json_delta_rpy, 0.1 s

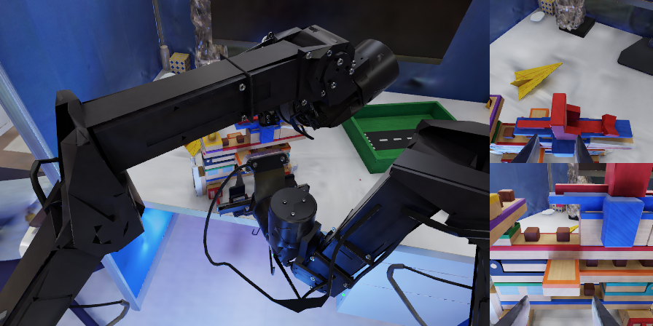R 348 -16 109, 95 30 -9, 30 -95 0, 48. L 395 -50 238, 82 26 -50, 30 -95 0, 28. Camera -57 8 536, 71 -2 -71, 0 -100 3

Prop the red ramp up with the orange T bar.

{"left": {"position": {"x": 4.0, "y": 1.0, "z": -3.0}, "rotation": {"roll": 0.1, "pitch": 0.1, "yaw": -0.1}}}
